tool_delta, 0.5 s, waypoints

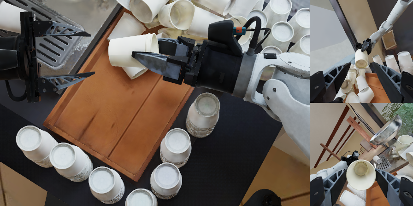R -16 750 302, -96 1 27, 19 73 66, 58. L -117 744 297, 100 2 4, 3 41 -91, 58. Camera 959, 0 96 28, 100 0 0

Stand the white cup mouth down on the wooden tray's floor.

R502492508505502498497 L500500500500500500499
